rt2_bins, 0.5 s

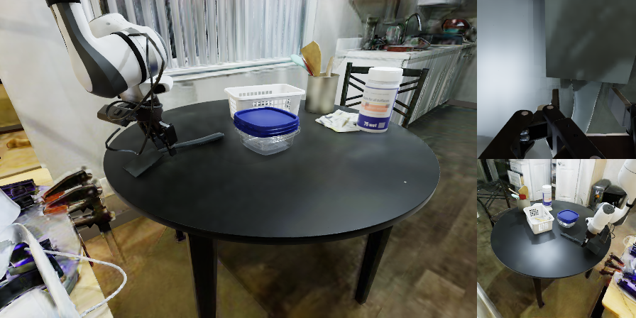R 409 48 22, 24 -1 -97, -13 99 -5, 55. Camera 137 -560 314, 60 65 -46, 73 -69 -2

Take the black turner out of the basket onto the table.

0 128 129 184 128 126 128 96
